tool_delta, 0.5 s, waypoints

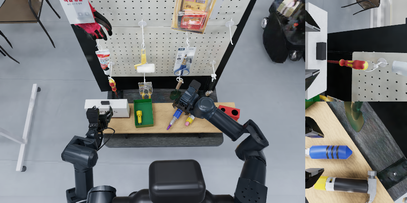R 133 1098 493, -4 99 13, 83 11 -55, 59. L -275 994 456, 0 41 91, 100 0 0, 70. Camera 1322, -2 90 44, 100 2 0

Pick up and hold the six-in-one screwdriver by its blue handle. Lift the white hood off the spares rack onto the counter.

R504497501496500500499 L499500501500500500499
